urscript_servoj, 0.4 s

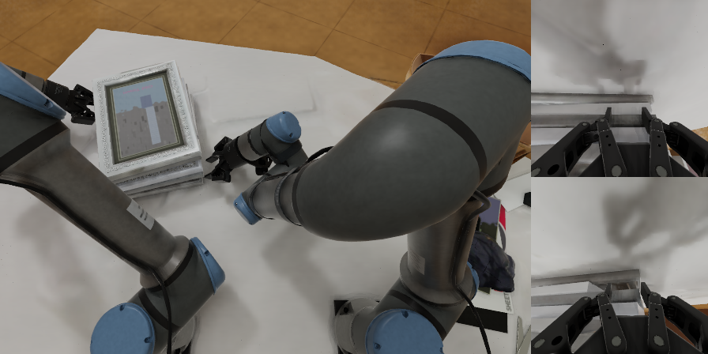R joints -46 -121 -123 10 122 142, 424 175 54, -2 72 -70, -100 -3 0, 50. L joints -41 -133 -75 -86 59 -50, 623 547 57, 16 -60 -78, 97 26 0, 51. Camera 79 -5 754, 42 1 -91, 2 -100 0
servoj([-0.7999, -2.1175, -2.1537, 0.1702, 2.1254, 2.4755]) # right
rq_move(109) # right
servoj([-0.7219, -2.3126, -1.3086, -1.5088, 1.0304, -0.8810]) # left
rq_move(107) # left

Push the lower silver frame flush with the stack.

servoj([-0.8552, -2.1602, -2.0890, 0.1035, 2.1736, 2.3905]) # right
servoj([-0.7156, -2.3167, -1.3101, -1.5022, 1.0295, -0.8834]) # left
rq_move(108) # left
